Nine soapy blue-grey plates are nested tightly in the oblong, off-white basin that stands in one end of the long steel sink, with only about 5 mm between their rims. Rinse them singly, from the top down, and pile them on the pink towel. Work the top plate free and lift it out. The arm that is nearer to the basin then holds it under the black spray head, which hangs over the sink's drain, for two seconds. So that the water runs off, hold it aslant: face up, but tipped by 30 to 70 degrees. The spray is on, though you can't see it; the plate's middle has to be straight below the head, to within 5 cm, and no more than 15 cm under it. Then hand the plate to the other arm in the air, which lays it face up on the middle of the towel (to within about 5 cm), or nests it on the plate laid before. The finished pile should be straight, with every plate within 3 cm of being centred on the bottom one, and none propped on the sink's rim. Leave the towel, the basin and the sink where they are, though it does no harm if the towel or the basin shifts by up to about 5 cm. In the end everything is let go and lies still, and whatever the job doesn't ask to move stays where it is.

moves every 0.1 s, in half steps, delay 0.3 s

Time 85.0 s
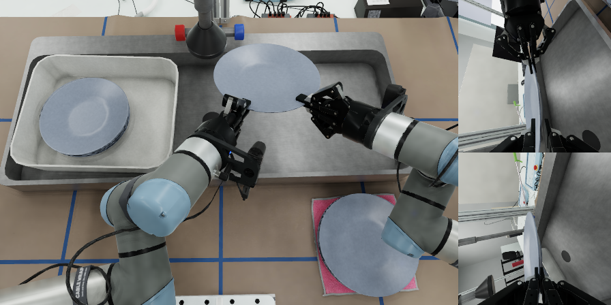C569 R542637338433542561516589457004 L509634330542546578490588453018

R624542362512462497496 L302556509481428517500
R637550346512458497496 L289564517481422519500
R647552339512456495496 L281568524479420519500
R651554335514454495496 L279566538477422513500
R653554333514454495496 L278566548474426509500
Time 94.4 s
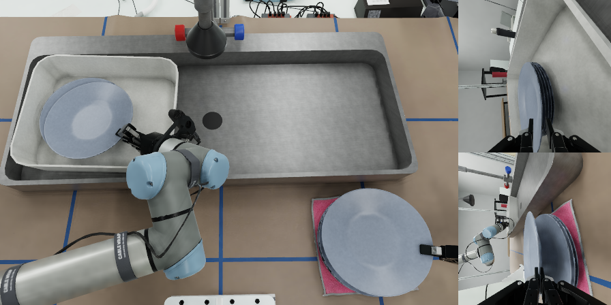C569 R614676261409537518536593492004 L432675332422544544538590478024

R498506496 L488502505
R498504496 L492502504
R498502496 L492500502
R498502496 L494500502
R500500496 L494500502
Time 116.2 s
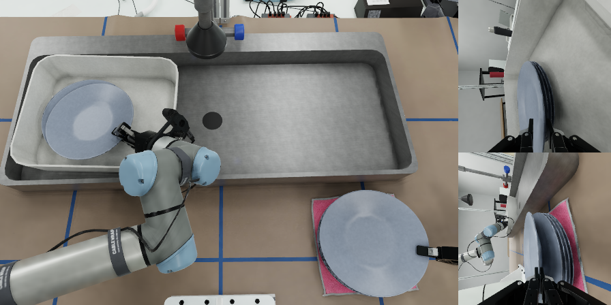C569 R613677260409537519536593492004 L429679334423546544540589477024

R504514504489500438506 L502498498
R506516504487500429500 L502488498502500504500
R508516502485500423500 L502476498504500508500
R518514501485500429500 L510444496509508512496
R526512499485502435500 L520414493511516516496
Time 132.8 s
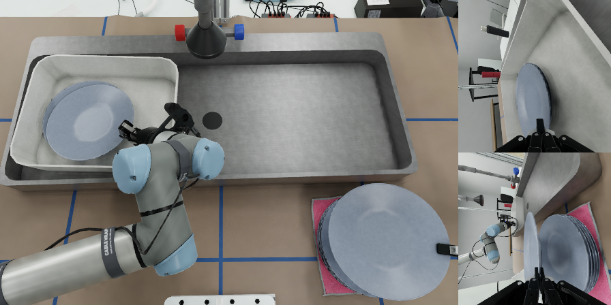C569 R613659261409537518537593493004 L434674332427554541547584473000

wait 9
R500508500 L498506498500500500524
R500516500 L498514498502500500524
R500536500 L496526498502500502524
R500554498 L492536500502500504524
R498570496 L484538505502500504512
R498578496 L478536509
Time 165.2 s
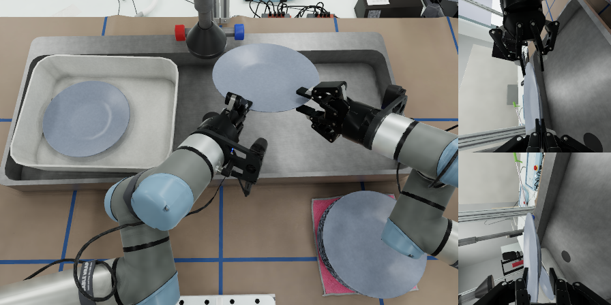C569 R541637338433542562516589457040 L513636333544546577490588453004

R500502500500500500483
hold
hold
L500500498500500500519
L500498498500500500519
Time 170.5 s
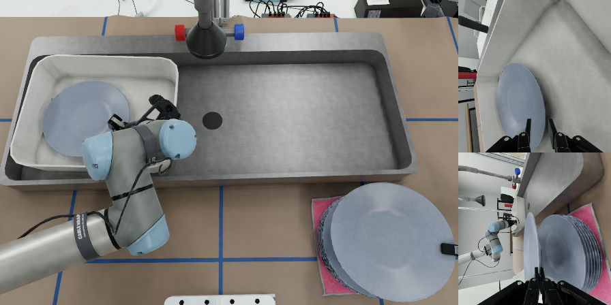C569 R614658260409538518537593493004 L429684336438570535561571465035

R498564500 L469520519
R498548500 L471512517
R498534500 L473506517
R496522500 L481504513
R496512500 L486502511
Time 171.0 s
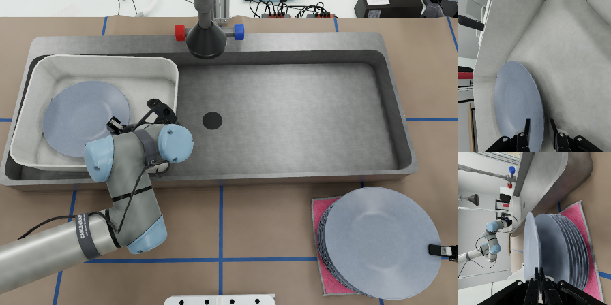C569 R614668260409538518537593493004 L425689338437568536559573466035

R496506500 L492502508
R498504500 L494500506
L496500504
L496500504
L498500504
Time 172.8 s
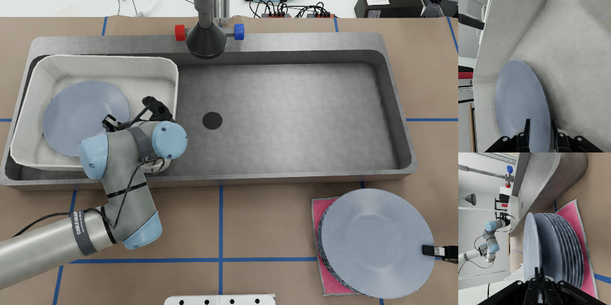C569 R613671260409538518538592492010 L422689340437568536559573466023

R506514504485500431500 L502488500502500506488
R508514504485502423500 L502478500507500512488
R516512501485502429500 L504446498515502525490
R524510499487502434500 L508420496522506537490
R540502494490502450500 L518384493528514543490
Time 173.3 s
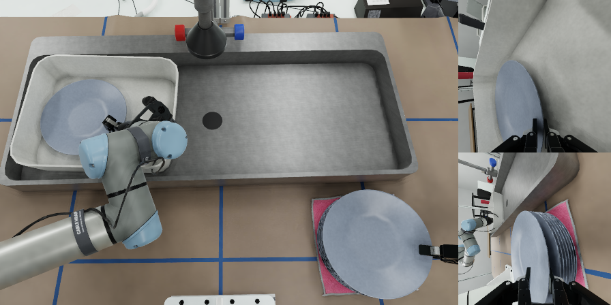C569 R612673260423562515561578488032 L422688340436567537558574467012

R554496492492502464500 L528356491530524547492
R566470495497502482500 L555342482526538537494
R576450501500502496500 L579336475519550527500
R563416527503504514500 L611340465507562512500
R550390554505508526500 L630348456498572502500
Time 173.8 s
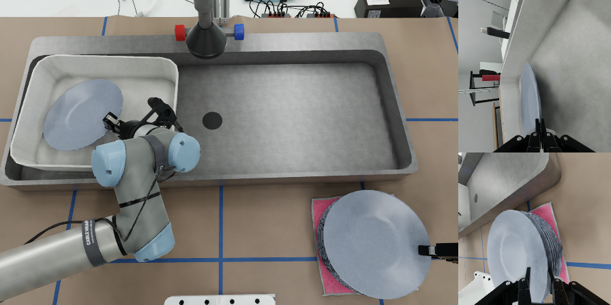C569 R617674259443582511580558484032 L423673340427548548540588474004

R506384588507514534500 L644358454488576493497
R465382616508522538500 L652362453481578489497
R412398634508530536500 L655374463475578487497
R376412644507534534500 L655382473469576487497
R346422649505538532500 L654392485466576489497
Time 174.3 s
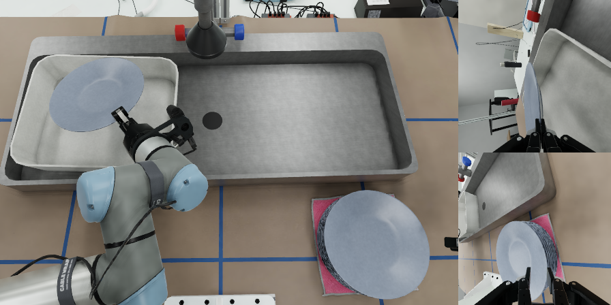C569 R623661266436575515573566481032 L442650334446546571526589463004

R330430651503542532500 L652402493460574490497
R322434650503544530500 L650406503458574492497
R318436650503544530500 L652406507456574490497
R314440646501544530500 L645412510458570492497
R314440646501544530500 L636416508460566492497
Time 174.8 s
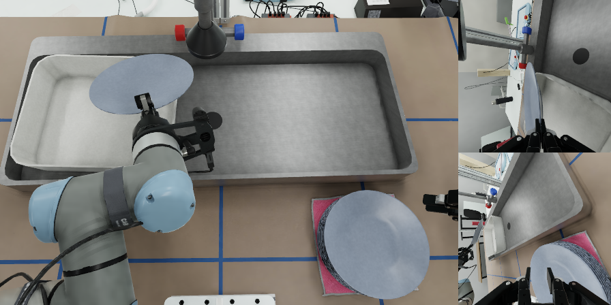C569 R602649288428563530556578471032 L464635331478562575512578439004

R314440646501544530500 L612430507468554493497
R314440644501544530500 L590444506474544495497
R322444638501542528500 L560462503484528497497
R330446632501538526500 L536476502490518498497
R362456606501532522500 L520486501494510498497
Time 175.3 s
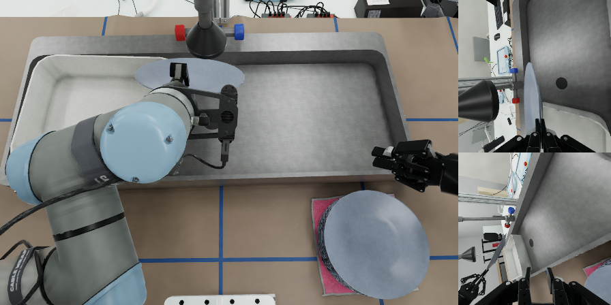C569 R574640311428551547536585462032 L484623332504577563492563423004

R392466585501526518500 L512492501
R430478555501516512500 L506494500
R457488534500510506500 L504496500
R479494517500506504500 L504496500
R490498508 L504496500
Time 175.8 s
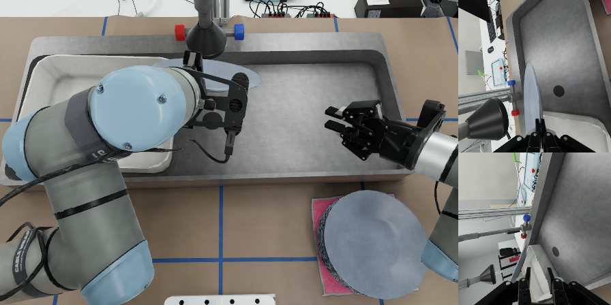C569 R552633328432542560518589458032 L488621333510580559486560421004

R496500504 L504496500
L504496500
L502498500
hold
hold
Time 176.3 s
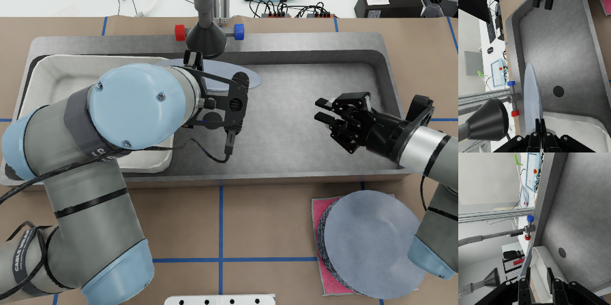C569 R549632330433541562515589457032 L488620333510580559486560421004

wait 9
R500500500500500500508 L506504500504500498497
R500500500500500500508 L512508501506502496497
R500500500500500500508 L530518501514508491497
R500500500500500500508 L544532500519512487497
L564546501529518483497
L580556501537524476497
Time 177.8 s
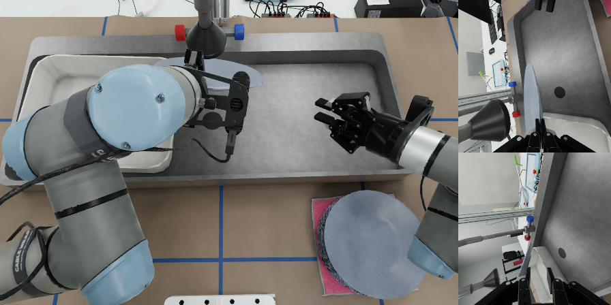C569 R550633330433541562515589457036 L489620333512579560487561422004

L592564500543526474497
L598568498545528470497
R498500502 L590566498543526472497
R496502504 L582560496539524474497
R485506517 L564550497531520481497
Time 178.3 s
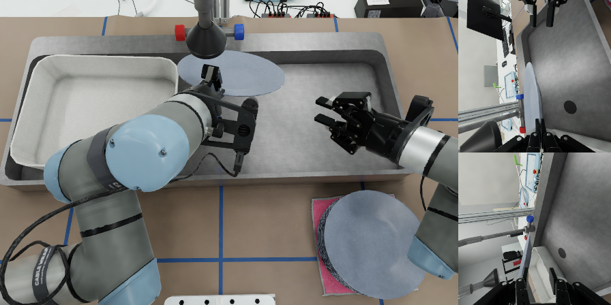C569 R550633330433541562515589457040 L501627334527565571486575436004

R473512527 L548540496525516485497
R460516540 L530528497516510491497
R454518550 L518518497510506494497
R458514550 L510510498506504498497
R464512544 L506506498
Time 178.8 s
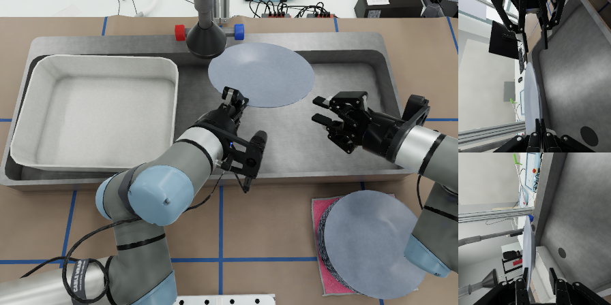C569 R547634331433542561516589457040 L511635333542548577489587452004

R477508533 L504504498
R487502523 L502504498
R495500514 L502504498
R498498510
R500496508
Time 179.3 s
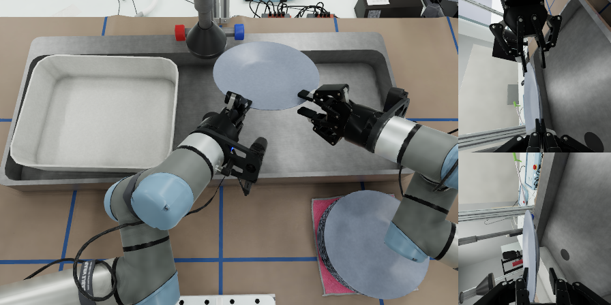C569 R541637337433542561516589457040 L512636333544546577490588454004

R502496506
R502496506
R504496506
R504496506
R504496506
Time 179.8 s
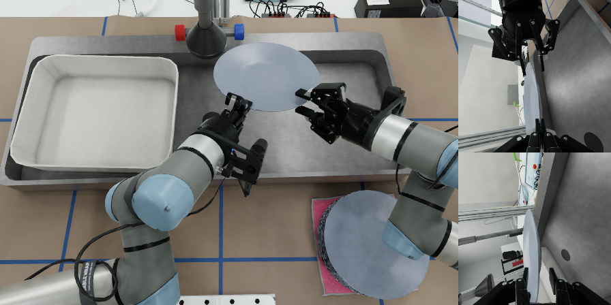C569 R541637337433542561516589457040 L513636333544546577489588454004

R504496506
R502496506
R502496506
R502498504
R502498504
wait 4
R498498502500500500460
R498498500500500500460
R498500500500500500460
hold
R500500500500500500469
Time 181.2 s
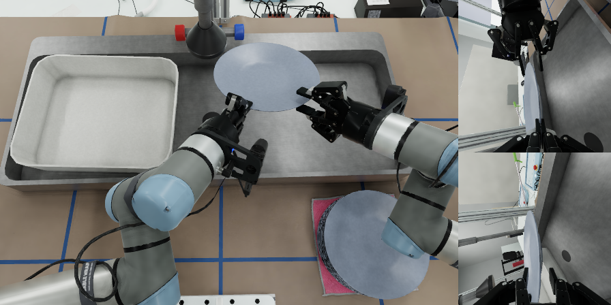C569 R541636338433541562515589457040 L513636333544546577489588454004

R500500500500500500484
hold
hold
L500500498500500500519
L498500498500500500519
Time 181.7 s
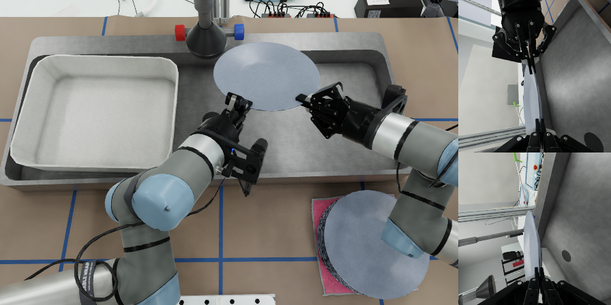C569 R541636338433541562515589457004 L513636333544546577490588454004

L491492484500498500519
L483484471500498500519
R510502490502496500496 L452474452498496502508
R521504479502494498496 L425468435498492506500
R550510448504484498496 L381462435498486510500
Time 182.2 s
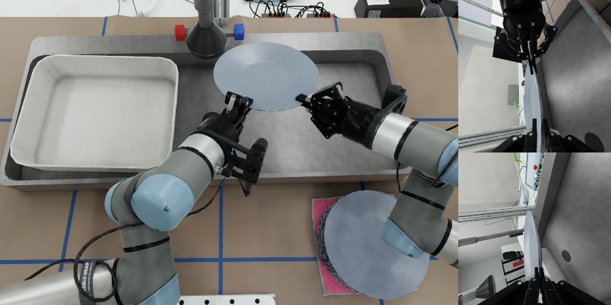C569 R541636338433541562515589457004 L512635333544545578490588454022

R577514421508478498496 L345462439499478516500
R605516389510468498496 L322464448499474520500
R626520366512462497496 L310468456499470522500
R640524348512458497496 L336474467499474520500
R647528337514456497496 L365480474501478516500
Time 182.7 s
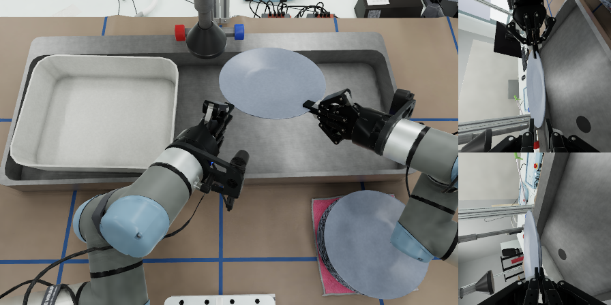C569 R548638332429541558519590460004 L497629324536547580489588453022

R651528333514454497496 L409488482500486510500
R655530331514454495496 L445494488500492506500
R657530331514454495496 L470500493
R657530331514454495496 L486502495
R657530331514454495496 L492504496
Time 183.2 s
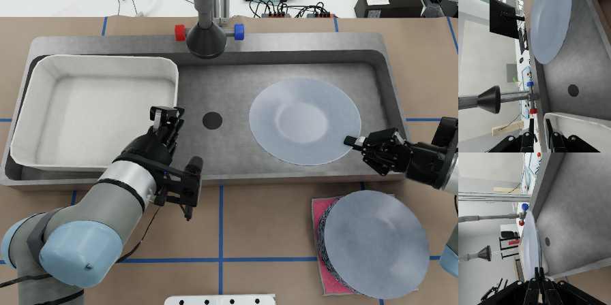C569 R570641310419538544528592472004 L476625320523550584488587452022

R657532331512454495496 L496504496
R649534335510460498496 L498504498
R641538338510466498496 L498504498
R626540350506476498496 L498504498
R610542361504484498496 L498504498
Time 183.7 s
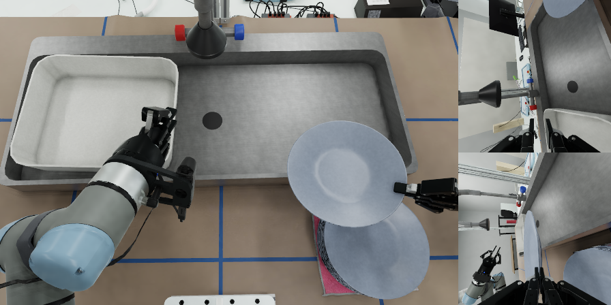C569 R594646285411538527535593486004 L475625320522550584488587452022

R585536390502492500496 L498504498
R566530415 L498504498
R544520444 L498504498
R526512465
R513506481
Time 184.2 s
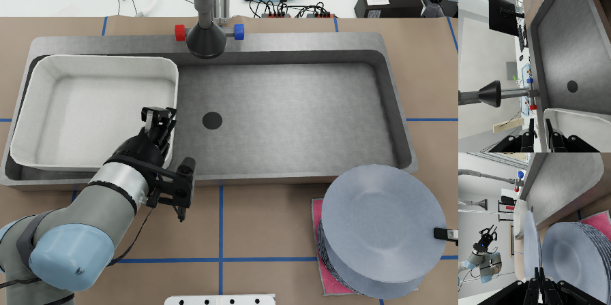C569 R610652265409537519537593492004 L475625320522550584488587452022

R506504490
R504502494
R502502494
R502502496
R500502496
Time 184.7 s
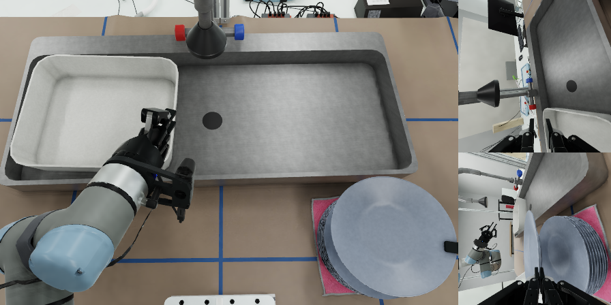C569 R613653261409537519536593492004 L474626320522550584487587451022

R500510496
R500516496
R500536496
R498554496
R498570496
R496578496
R496572496
R496564496
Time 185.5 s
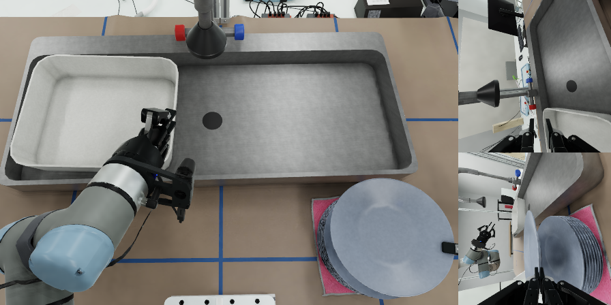C569 R614658261409537519537593492004 L474626320522550584487587452022

R496548496
R496534496
R498522496
R498514496
R498508496
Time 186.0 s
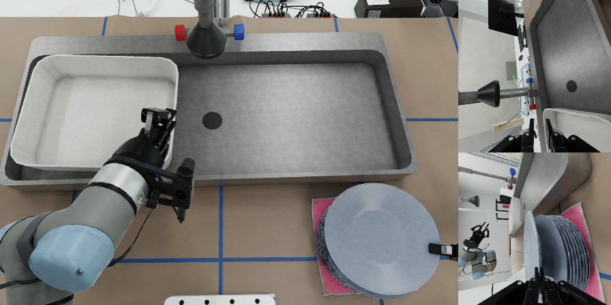C569 R614667261409537519537593492004 L474625320522550584488587452022

R498504496
R496504496
R496502496
R496502496
R498502496
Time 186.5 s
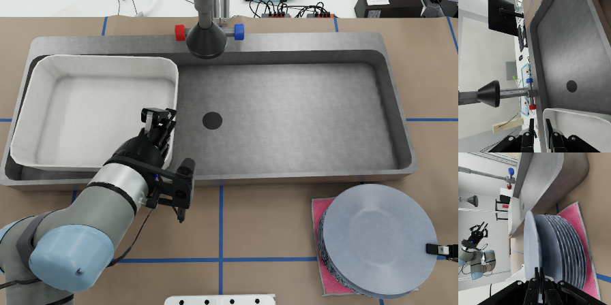C569 R614669261409537519537593492004 L474625320522550584488587452022

R498502496
R498502496500498500528
R498500496500498500528
R498500496500498500528
R498500498500500500528
R498500500500500500521
R498500500500500500506
hold
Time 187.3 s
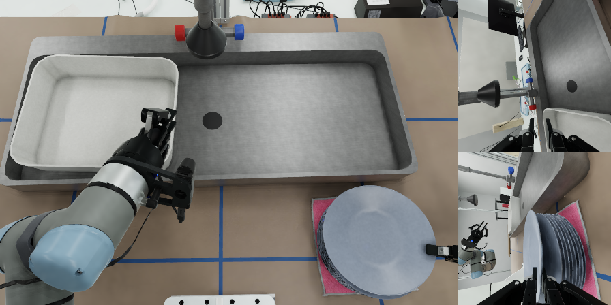C569 R614669260409537518537593493026 L474625320522550584488587452022

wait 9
R500500500500500498500
R500502500497500488500
R500504500495500480500
R504508500492500462500
R504512502490500448500
R506514502487500436500
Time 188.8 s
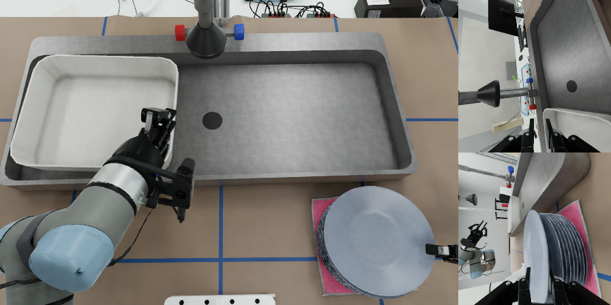C569 R613669260410539518539592492032 L474625320522550584488587452022

R508516502485502427500
R512514501485502429500
R518514499487502430500
R532508497489502442500
R542506494490500454500
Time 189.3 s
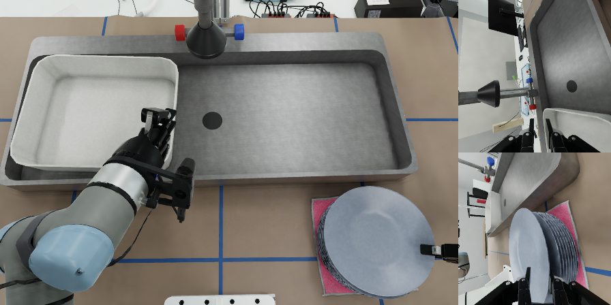C569 R612672260426565514564576487032 L474625320522550584488587452022

R558488491495500472500
R570474489497500484500
R581438486500500496500
R587406484500502502500
R583378484
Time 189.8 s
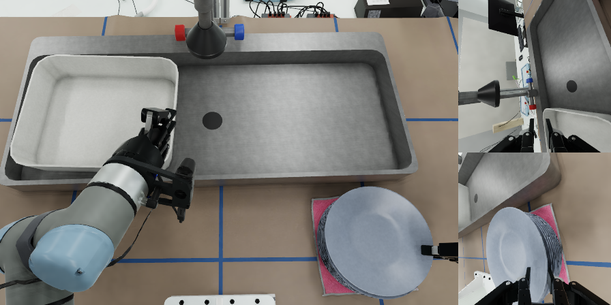C569 R617672259444582511580557484032 L474625320522550584488587452022

R577362485502502506500
R562376487
R548394490
R532428493
R520456495
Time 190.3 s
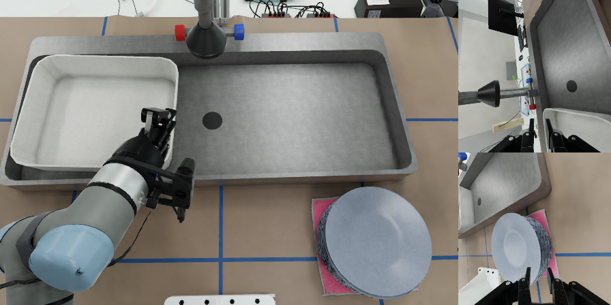C569 R629657257443581511580558483032 L474625320522550584488587452022

R512476497
R508488498
R506494500
R504498500
R504498500
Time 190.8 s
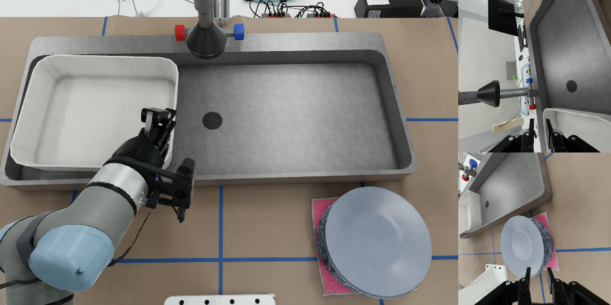C569 R632648256442581512579559484032 L474625320522550584488587452022

R504500500
R504500500
R504500500
R504500500
R504500500
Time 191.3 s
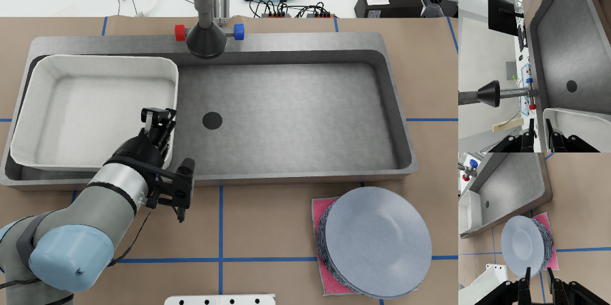C569 R632648256442581512579559484032 L474625320522550584488587452022

hold
hold
hold
hold
hold
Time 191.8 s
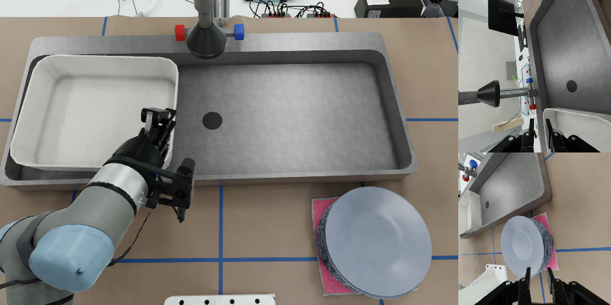C569 R633648256442581512579559484032 L474625320522550584488587452022

hold
hold
hold
hold
hold
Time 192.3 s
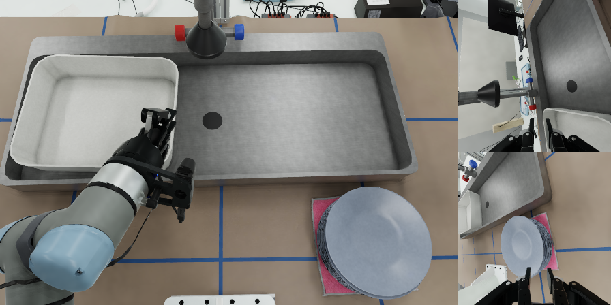C569 R633648256442581512579559484032 L474625320522550584488587452022

done
